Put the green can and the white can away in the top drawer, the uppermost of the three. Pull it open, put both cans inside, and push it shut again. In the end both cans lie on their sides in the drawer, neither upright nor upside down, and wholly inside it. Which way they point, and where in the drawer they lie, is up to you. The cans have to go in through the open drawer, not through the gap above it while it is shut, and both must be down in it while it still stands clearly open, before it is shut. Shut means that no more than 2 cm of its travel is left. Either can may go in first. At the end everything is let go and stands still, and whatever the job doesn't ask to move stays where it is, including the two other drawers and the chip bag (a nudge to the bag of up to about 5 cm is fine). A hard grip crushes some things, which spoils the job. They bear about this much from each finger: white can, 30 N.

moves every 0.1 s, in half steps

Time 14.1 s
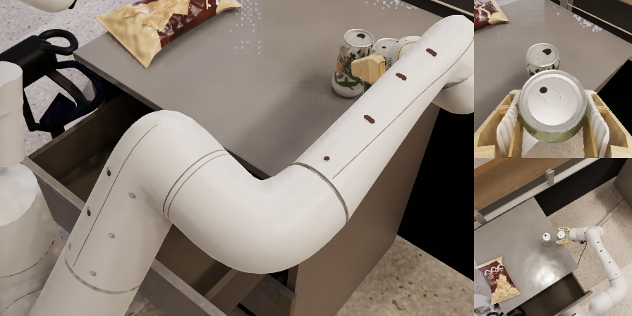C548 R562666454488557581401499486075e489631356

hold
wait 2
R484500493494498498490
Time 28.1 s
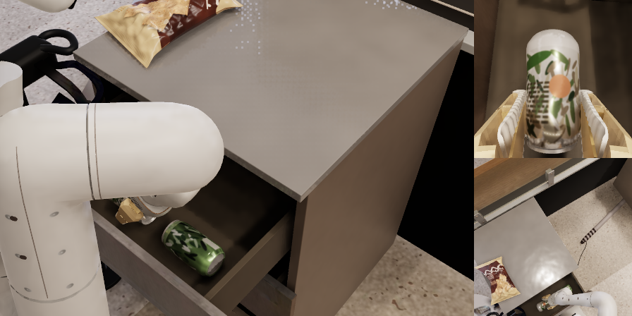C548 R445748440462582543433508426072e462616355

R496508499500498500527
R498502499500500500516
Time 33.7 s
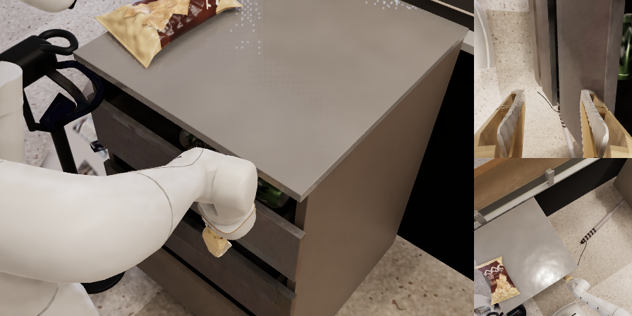C548 R496734410507593535433531432071e440613332

R464462448
R466464455
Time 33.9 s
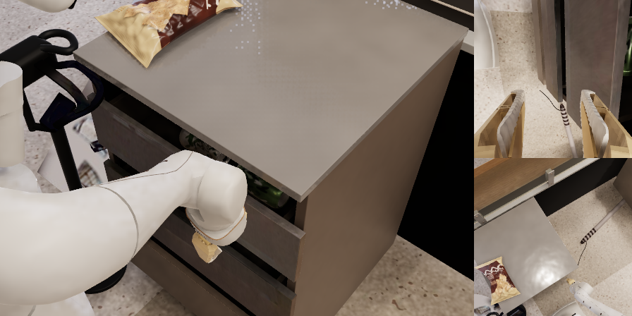C548 R492730405508593535433531432071e432614326

R474474469
R484482478
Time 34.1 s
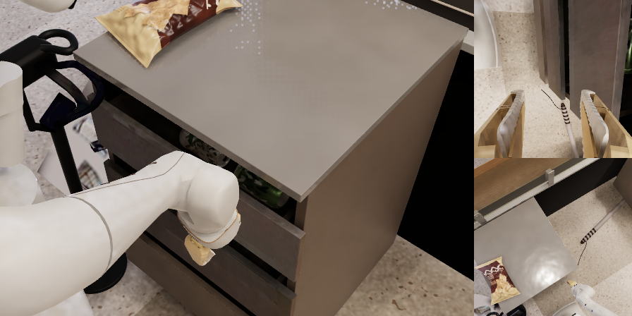C548 R491728403508593535433531433071e428614324

R492492487
R496498492
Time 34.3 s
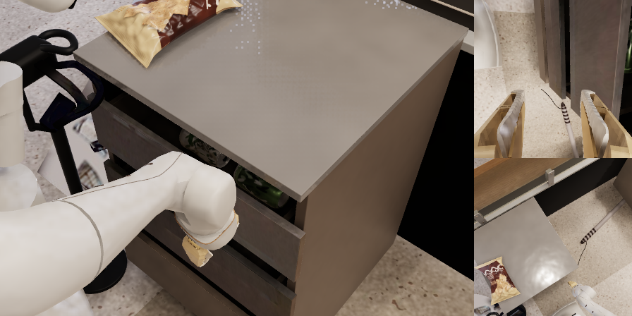C548 R490727402508593535433532433071e426615322

R497500497
hold
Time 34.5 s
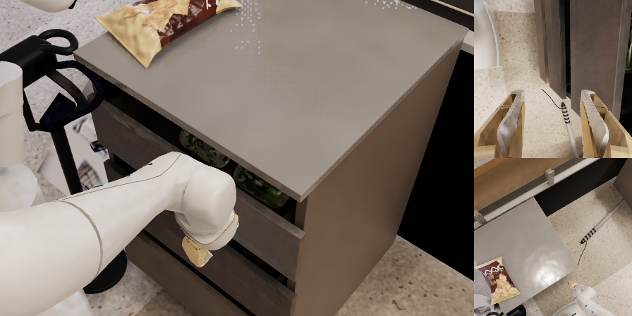C548 R490728402508593535433532433071e426615322

hold
hold
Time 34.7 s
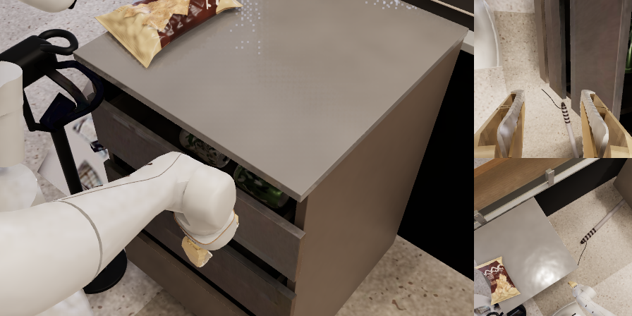C548 R490727402508593535433532433071e426615322

hold
hold
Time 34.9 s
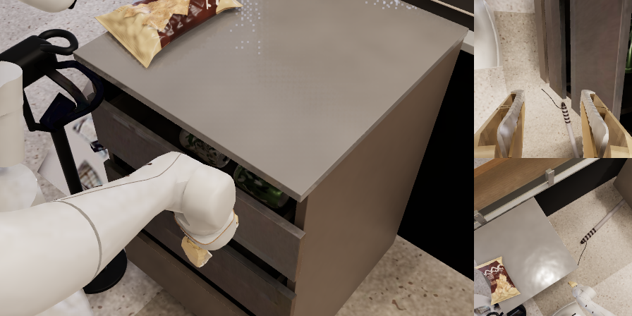C548 R490727402508593535433531433071e425615322

hold
hold
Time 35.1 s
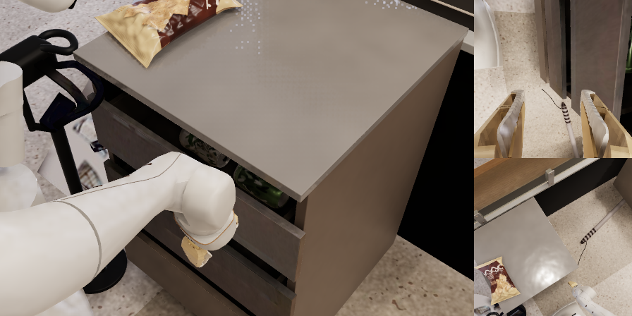C548 R489727402508593535433531433071e425615322

hold
hold
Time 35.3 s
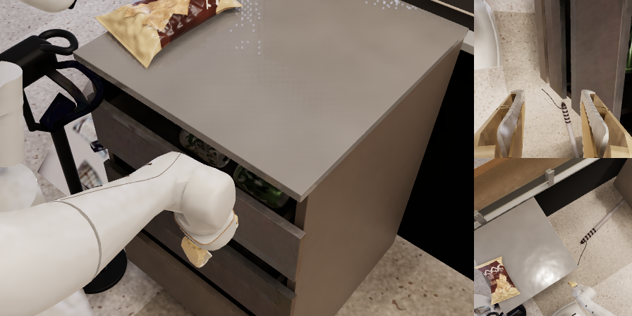C548 R489727401508593535433531433071e425615322

hold
hold
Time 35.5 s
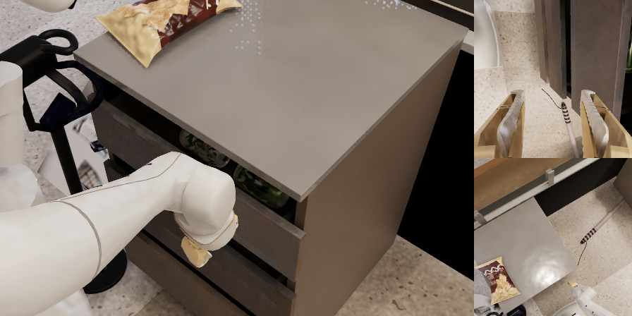C548 R489727401508593535433531433071e425615322

done
